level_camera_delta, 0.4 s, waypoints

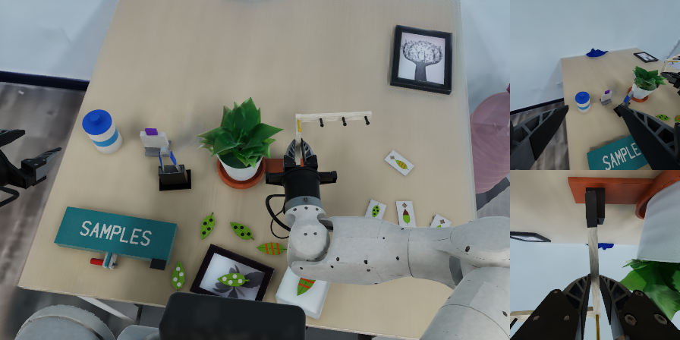R 94 848 475, -1 18 98, -100 0 -1, 12. L -393 703 389, 39 57 72, 89 -1 -46, 80. Camera 988, 0 90 43, 100 0 0

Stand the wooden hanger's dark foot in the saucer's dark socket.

R500500500500499500519
